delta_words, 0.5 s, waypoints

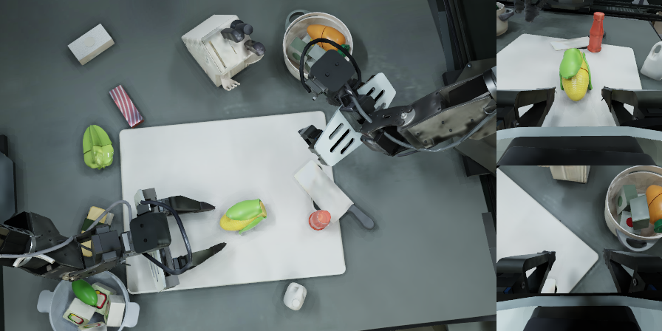R 115 780 238, -44 83 34, 67 5 74, 63. L -53 807 62, 89 38 24, 28 -5 -96, 52. Camera 846, 0 98 20, 100 0 0

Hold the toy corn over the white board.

R right 0 L right 21 down 17 away 9 ccw 1 tipleft 1 close 7
